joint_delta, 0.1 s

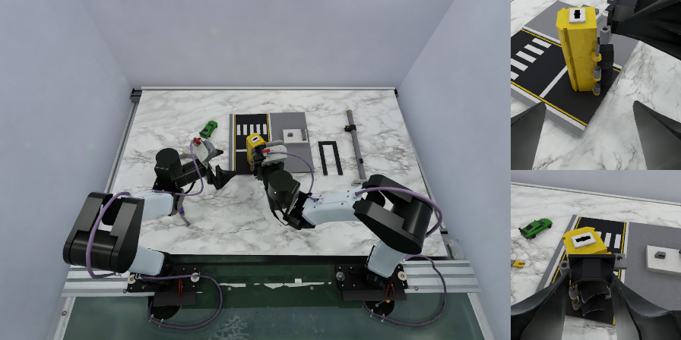R joints 58 102 43 59 46 -1, 338 10 156, 98 20 -2, 20 -98 3, 38. L joints -11 85 23 53 48 6, 325 121 127, 53 -84 -11, -84 -54 0, 85. Camera -108 40 840, 49 -1 -87, -1 -100 0

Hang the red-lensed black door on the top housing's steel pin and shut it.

R490513510504488498462 L500500500499500500501
